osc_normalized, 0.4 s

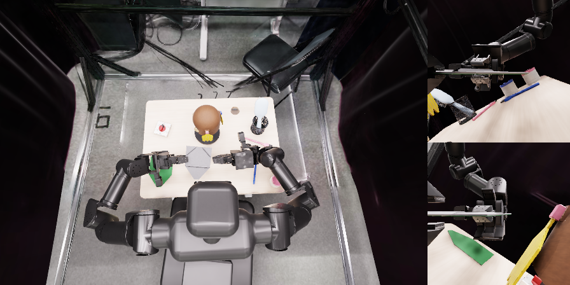R 334 -30 129, -10 100 0, 51 5 -86, 22. L 342 119 137, 6 -100 -1, 51 4 -86, 2. Camera 25 1 1270, 33 -2 -94, -4 -100 1

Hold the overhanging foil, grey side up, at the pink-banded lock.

[0.035, -0.146, 0.089, -0.155, -0.412, 0.205, -0.42, 0.071, 0.295, -0.028, -0.074, 0.041, 0.097, 1.00]
